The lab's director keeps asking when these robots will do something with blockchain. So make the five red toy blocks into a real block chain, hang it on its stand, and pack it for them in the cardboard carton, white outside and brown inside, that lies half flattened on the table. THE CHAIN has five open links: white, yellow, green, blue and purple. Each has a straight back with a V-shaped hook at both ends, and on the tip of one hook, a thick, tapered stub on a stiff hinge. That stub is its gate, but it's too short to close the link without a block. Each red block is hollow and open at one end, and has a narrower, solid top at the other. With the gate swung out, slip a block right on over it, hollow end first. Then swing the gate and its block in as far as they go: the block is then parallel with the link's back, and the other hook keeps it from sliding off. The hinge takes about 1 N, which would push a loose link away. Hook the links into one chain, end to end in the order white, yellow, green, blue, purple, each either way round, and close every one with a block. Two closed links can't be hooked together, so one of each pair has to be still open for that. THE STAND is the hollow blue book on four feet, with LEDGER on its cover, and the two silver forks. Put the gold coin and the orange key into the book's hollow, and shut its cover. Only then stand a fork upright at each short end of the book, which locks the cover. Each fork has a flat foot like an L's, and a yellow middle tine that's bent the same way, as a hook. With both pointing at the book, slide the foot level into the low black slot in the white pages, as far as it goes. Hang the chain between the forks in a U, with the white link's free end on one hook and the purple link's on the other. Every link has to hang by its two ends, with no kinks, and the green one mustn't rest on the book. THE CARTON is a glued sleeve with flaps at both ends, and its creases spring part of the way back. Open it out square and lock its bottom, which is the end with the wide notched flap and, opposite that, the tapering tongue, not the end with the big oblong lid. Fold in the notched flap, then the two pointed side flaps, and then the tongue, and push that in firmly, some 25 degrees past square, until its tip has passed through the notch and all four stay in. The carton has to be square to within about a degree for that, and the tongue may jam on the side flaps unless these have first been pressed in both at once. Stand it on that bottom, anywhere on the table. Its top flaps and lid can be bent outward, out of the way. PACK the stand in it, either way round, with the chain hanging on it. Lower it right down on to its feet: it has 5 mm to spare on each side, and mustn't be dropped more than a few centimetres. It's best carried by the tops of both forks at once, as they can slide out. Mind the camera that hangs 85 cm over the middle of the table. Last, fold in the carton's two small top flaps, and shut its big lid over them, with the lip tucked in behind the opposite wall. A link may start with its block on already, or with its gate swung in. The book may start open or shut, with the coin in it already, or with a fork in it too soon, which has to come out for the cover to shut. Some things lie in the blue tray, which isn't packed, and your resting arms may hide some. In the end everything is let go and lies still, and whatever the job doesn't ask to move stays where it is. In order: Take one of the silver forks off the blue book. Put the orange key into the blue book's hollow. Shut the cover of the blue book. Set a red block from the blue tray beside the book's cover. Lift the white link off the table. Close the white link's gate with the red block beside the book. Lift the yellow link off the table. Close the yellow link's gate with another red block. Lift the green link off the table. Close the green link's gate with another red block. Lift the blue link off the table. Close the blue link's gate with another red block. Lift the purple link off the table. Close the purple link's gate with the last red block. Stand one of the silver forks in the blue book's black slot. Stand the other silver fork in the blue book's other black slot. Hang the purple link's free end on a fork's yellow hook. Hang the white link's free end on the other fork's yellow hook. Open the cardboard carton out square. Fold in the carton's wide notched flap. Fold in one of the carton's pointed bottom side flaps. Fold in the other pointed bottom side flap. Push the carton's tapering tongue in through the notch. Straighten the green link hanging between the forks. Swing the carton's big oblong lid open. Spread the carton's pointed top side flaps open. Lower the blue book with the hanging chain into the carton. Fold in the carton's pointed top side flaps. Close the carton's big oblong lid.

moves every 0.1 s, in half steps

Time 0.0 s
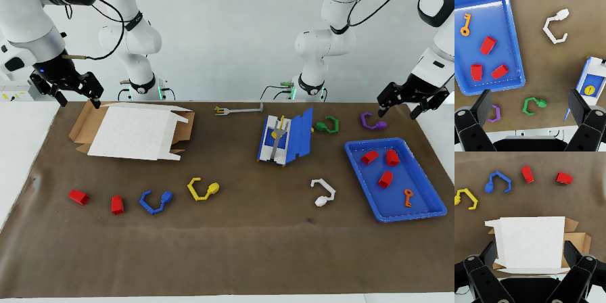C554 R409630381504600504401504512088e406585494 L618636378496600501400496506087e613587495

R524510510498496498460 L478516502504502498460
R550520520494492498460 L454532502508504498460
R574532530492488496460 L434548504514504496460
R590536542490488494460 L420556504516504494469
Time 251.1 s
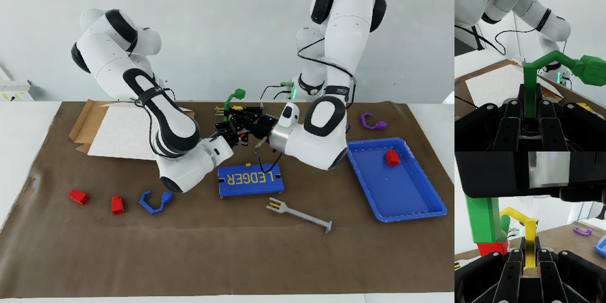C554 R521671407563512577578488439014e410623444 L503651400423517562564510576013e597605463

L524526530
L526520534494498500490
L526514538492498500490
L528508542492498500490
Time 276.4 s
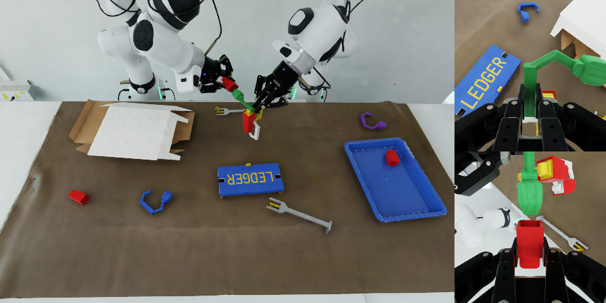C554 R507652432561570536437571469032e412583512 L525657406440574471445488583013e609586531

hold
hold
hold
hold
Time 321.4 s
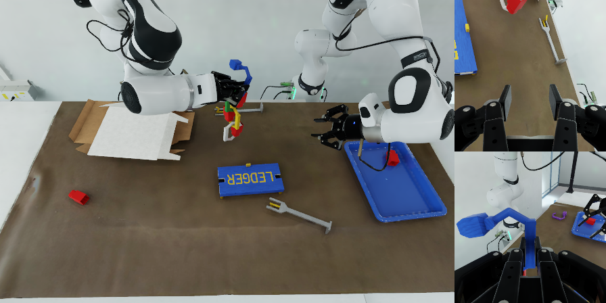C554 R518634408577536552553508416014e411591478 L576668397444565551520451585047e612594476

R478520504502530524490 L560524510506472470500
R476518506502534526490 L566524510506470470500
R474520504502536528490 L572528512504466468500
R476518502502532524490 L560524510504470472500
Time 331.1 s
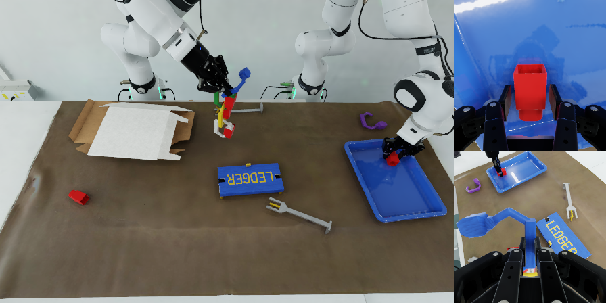C554 R507638405568570481460513409014e428588532 L667716398500600499402500518047e621589490

hold
hold
hold
hold
L500500500502500500460
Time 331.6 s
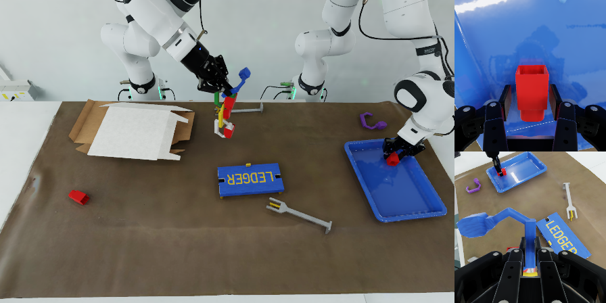C554 R507638405568570481460513409014e428588532 L667716398500600499402500518046e621589489

L500500502502500500460
L498500502502500500460
L498500502502500500468
L498500502502500500468
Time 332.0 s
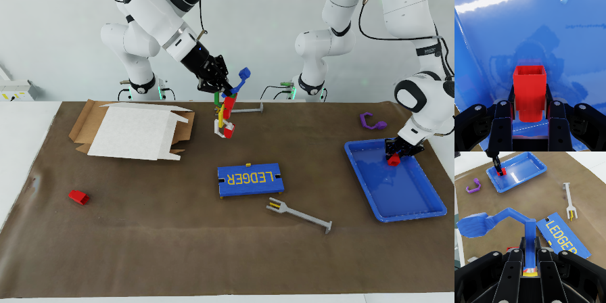C554 R507638405568570481460513409014e428588532 L667716398500600499402500518031e621589489

L498500502502500500468
hold
hold
hold
L498500502
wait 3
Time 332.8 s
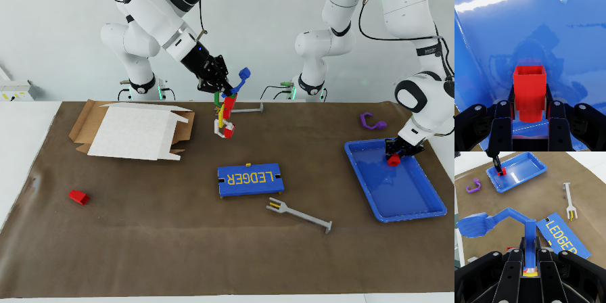C554 R507638405568570481461513409014e428588532 L667716398500600500402500518031e621589489

hold
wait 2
L500484502
L500468502
L496436504
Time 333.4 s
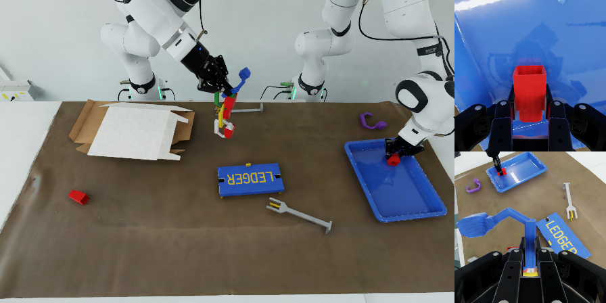C554 R507638405568570481461513409014e428588532 L667715398500600501402499519031e621589490

L492406506
L470382514498500504490
L448368524498498506490
L418372538498498510490
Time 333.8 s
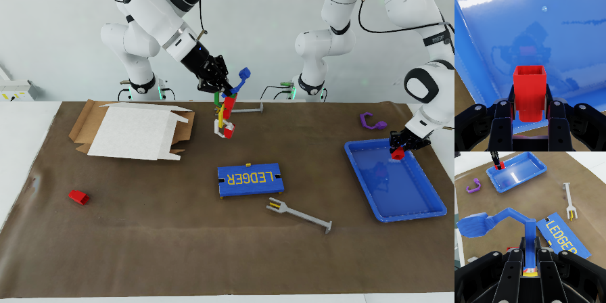C554 R507638405568570481461513409014e428588532 L663702398497600503402496520031e620587496

L396382546498498512490
L392402548500498512490
L394422546500498512490
L398438544498498512490
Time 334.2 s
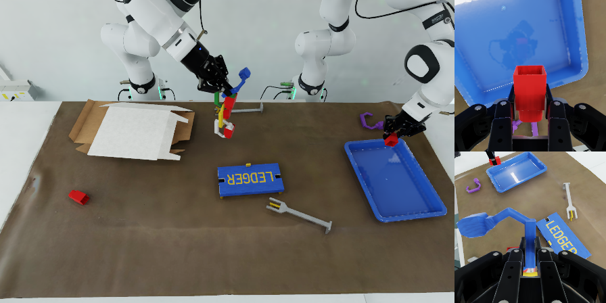C554 R507638405568570481461513409014e428588532 L650688402491599505403490521031e618585507

L422460536496498512490
L420460538496498512490
L416456540498496514490
L406450542498496514490
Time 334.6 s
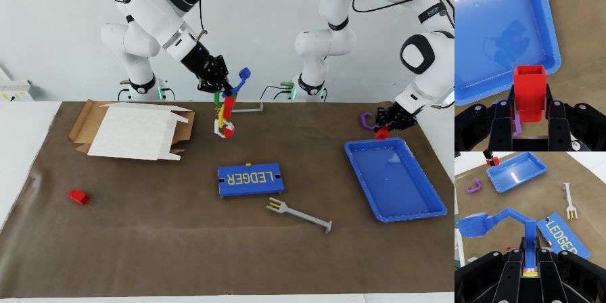C554 R507638405568570481461513409014e428588532 L640683405487599507403485521031e617585512

L422456536496496512490
L420454536496496512490
L416452540496496514490
L406448542498496514490
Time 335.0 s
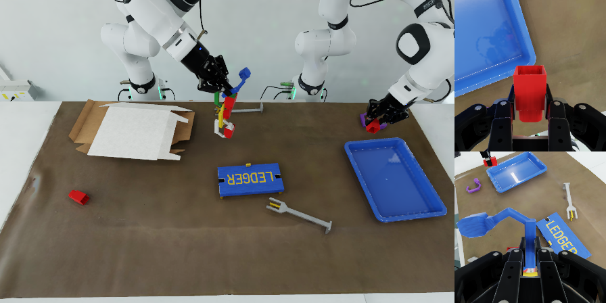C554 R507638405568570481461513409014e428588532 L630676408482598509404480522031e616585517

L422458538496496512490
L422456538496498512490
L418454540498498514490
L410450542498496514490
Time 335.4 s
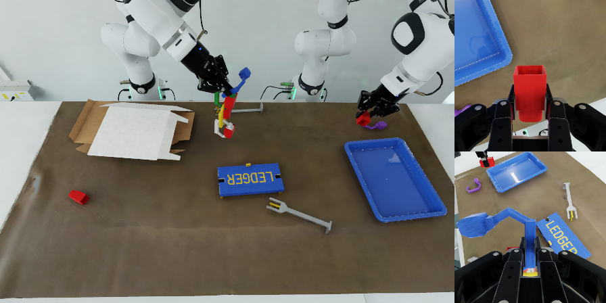C554 R507638405568570481461513409014e428588532 L619671412477597510406475522031e615585522

L426458536498496512490
L424454536498496512490
L422452538498496514490
L412446540498496514490
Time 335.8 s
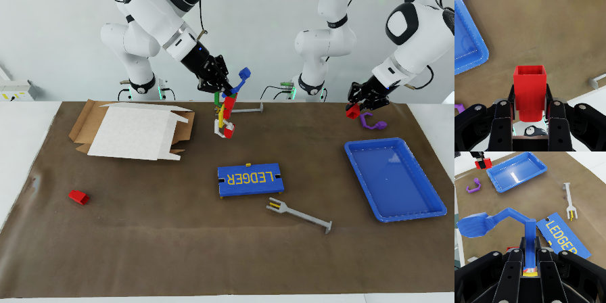C554 R507638405568570481461513409014e428588532 L609665415472595512407470522031e615585526

L428454534498496512490
L426450534498496512490
L424446534498496514490
L414442536498496514490
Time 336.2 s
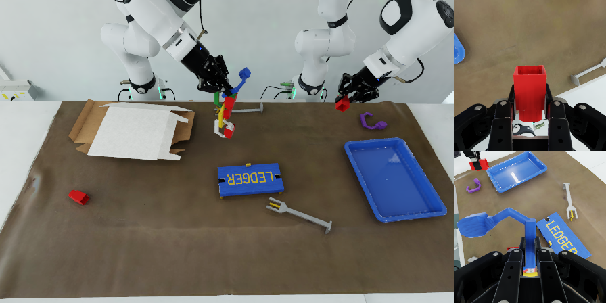C554 R507638405568570481461513409014e428588532 L599659418467594513409465522031e615586529

L432452532498496512490
L430450532498496512490
L426448534498496512490
L416442538500498514490
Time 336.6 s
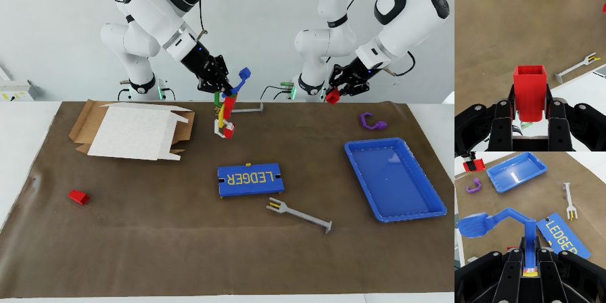C554 R507638405568570481461513409014e428588532 L589654421463592514411460523031e615586532

L430452534498496512490
L430450534498496512490
L428448536500496514490
L418442540500496516490
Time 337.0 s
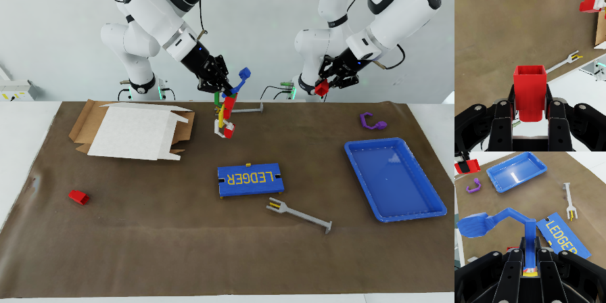C554 R507638405568570481461513409014e428588532 L579648425458589515413455523031e615587533

L434452534500496512490
L434450534500496512490
L428448536500496512490
L420442538500496514490
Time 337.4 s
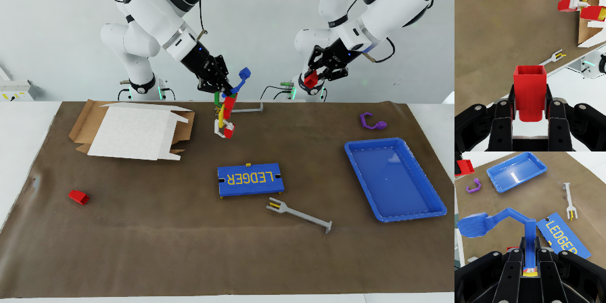C554 R507638405568570481461513409014e428588532 L569642427454587517416451523031e615587535

L436452534500496512490
L434450536500496512490
L432448538500496514490
L422442540500496516490
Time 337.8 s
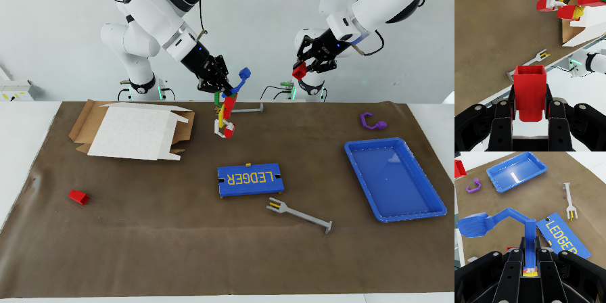C554 R507638405568570481461513409014e428588532 L558636431449584518419447523031e616587535

L438452536500496512490
L436452536500496512490
L432450536502496514490
L422444538502496516490
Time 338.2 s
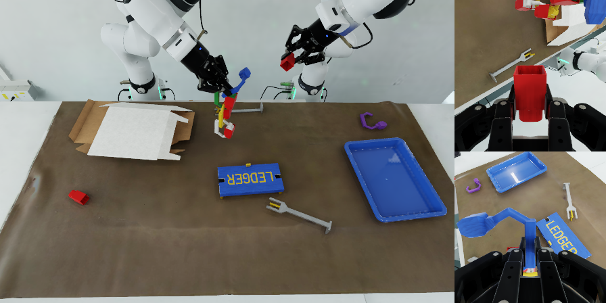C554 R507638405568570481461513409014e428588532 L548630434445582519422442523031e616587536

L442456532502496512490
L436464526502496512490
L426470522502496516490
L422474516502494516490
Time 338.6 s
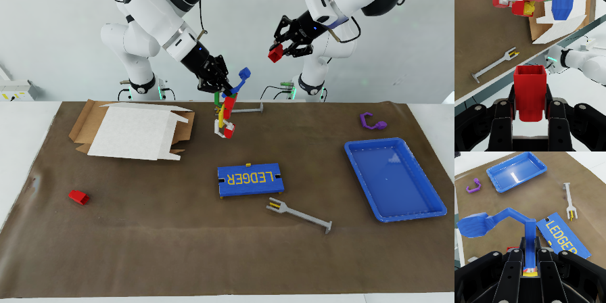C554 R507638405568570481461513409014e428588532 L539625438441578521425438523031e615587536

L420494502500494516490
L426510492500494514490
L432524484502494514490
L444526484504494512490
